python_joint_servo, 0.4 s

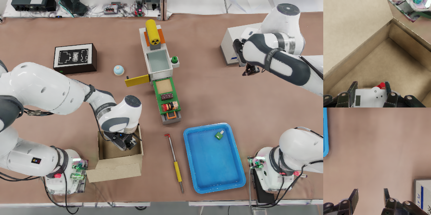R joints -24 -24 43 -142 20 123 -94, 408 -369 252, 0 0 -100, 98 18 0, 44. L joints -15 13 -49 -152 -2 137 154, 86 236 42, -35 29 -89, 60 80 2, 46. Camera -86 18 1053, 35 1 -94, -1 -100 -1
right.servo_j([-0.427, -0.413, 0.748, -2.478, 0.347, 2.145, -1.641])
right.gripper.move(0.044)
left.servo_j([-0.263, 0.221, -0.851, -2.660, -0.040, 2.399, 2.691])
left.gripper.move(0.046)

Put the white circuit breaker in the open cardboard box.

left.servo_j([-0.269, 0.317, -0.830, -2.632, 0.043, 2.450, 2.608])
left.gripper.move(0.005)
